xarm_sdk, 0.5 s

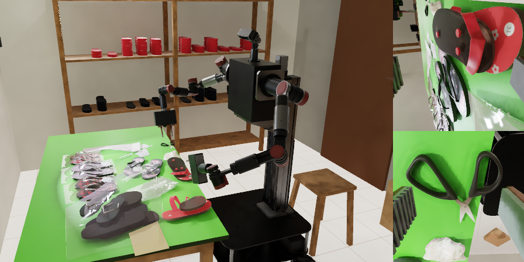R 394 -396 62, 1 35 -94, -100 5 1, 53. L 438 183 92, 4 -91 -41, -3 41 -91, 70. Camera 953 1674 868, -33 -88 -34, -94 35 0
right.set_servo_cartesian([394.3, -396.0, 62.0, 179.3, 20.7, -93.3])
right.set_gripper_position(641)
left.set_servo_cartesian([437.6, 182.7, 91.6, -114.3, -0.6, -177.4])
left.set_gripper_position(849)

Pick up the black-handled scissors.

right.set_servo_cartesian([395.7, -390.5, 46.5, 179.3, 20.8, -93.2])
right.set_gripper_position(579)
left.set_servo_cartesian([435.7, 170.6, 98.5, -116.4, -10.2, -172.7])
left.set_gripper_position(719)
